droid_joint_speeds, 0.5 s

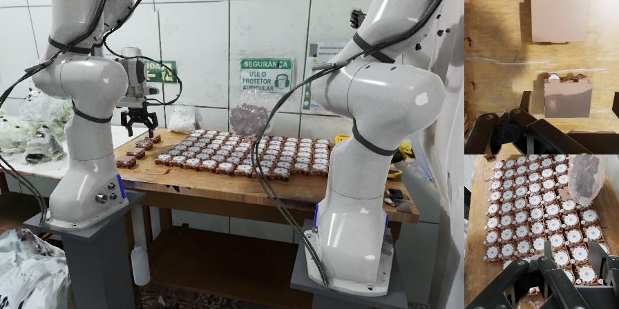R joints -44 22 41 -95 29 99 87, 603 -253 331, -13 70 -70, 97 -8 -25, 45. L joints -5 10 21 -147 -12 157 21, 427 467 56, 1 -1 -100, -7 100 -1, 89. Camera -654 -278 450, 89 29 -35, 31 -95 0

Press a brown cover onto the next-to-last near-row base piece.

[0.00, 0.00, 0.00, 0.00, 0.00, 0.00, 0.00, 0.49, 0.04, -0.12, -0.02, 0.17, 0.13, -0.29, -0.11, 0.00]
